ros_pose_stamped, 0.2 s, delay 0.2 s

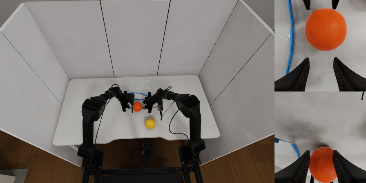R 365 -48 50, 13 48 -87, -99 8 -10, 43. L 374 71 59, 6 -41 -91, -99 8 -10, 44. Camera -197 43 1056, 57 -3 -82, -5 -100 1
right_pose: {position: {x: 0.3650, y: -0.0476, z: 0.0500}, orientation: {x: -0.665, y: 0.701, z: 0.135, w: 0.219}}
right_gripper: {position: 0.0428}
left_pose: {position: {x: 0.3742, y: 0.0712, z: 0.0588}, orientation: {x: 0.654, y: -0.727, z: 0.176, w: 0.116}}
left_gripper: {position: 0.0440}

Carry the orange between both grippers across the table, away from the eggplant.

right_pose: {position: {x: 0.3619, y: -0.0251, z: 0.0248}, orientation: {x: -0.665, y: 0.701, z: 0.139, w: 0.219}}
right_gripper: {position: 0.0439}
left_pose: {position: {x: 0.3660, y: 0.0433, z: 0.0262}, orientation: {x: 0.651, y: -0.729, z: 0.177, w: 0.116}}
left_gripper: {position: 0.0443}
